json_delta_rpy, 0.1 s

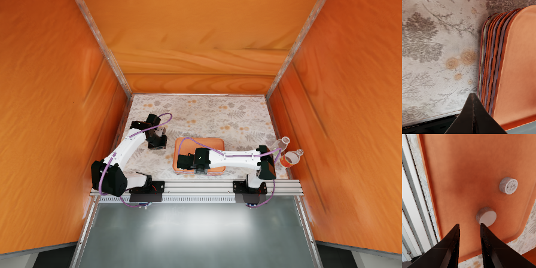R 99 -10 155, 37 -2 -93, 93 -2 37, 24. L 201 204 137, 5 -28 -96, 2 -96 28, 0. Camera -176 4 944, 50 -2 -86, 0 -100 2

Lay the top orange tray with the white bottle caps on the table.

{"right": {"position": {"x": -9.3, "y": 2.9, "z": -5.7}, "grip": 0.25}}
